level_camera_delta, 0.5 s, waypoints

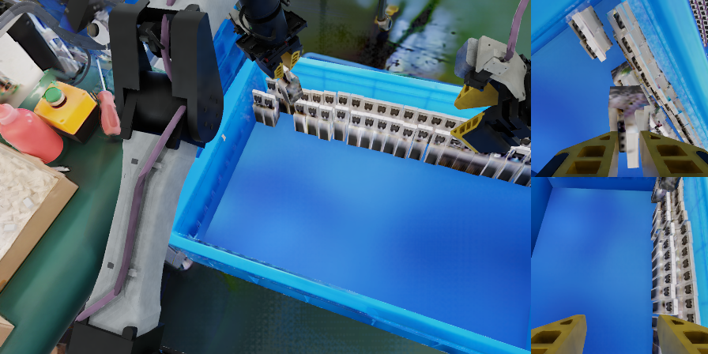R 198 493 323, -68 71 20, 29 1 96, 46. L -50 564 504, 12 99 1, 78 -10 61, 13. Camera 745, -13 88 45, 99 14 0

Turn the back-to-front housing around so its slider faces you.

R500500500500500500501 L492494496503437512487
